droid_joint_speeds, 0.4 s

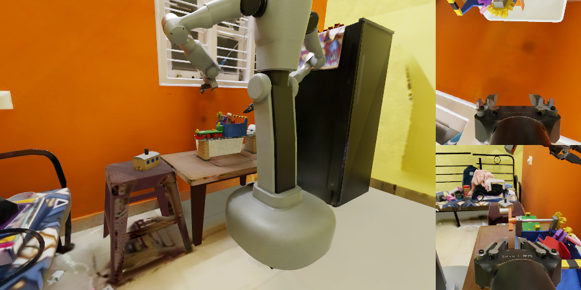R joints -37 34 -53 90 32 20 -33, 287 -49 326, 4 91 -42, 100 -5 -1, 20. L joints 34 -28 46 -115 98 11 32, 521 125 459, 81 -37 -45, 24 92 -32, 68. Camera -814 885 450, 81 -53 -25, -54 -84 1

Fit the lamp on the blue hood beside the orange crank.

[0.00, 0.00, 0.00, 0.00, 0.00, 0.00, 0.00, 0.80, -0.40, 0.33, -0.15, -0.12, 0.22, -0.31, -0.22, 0.33]
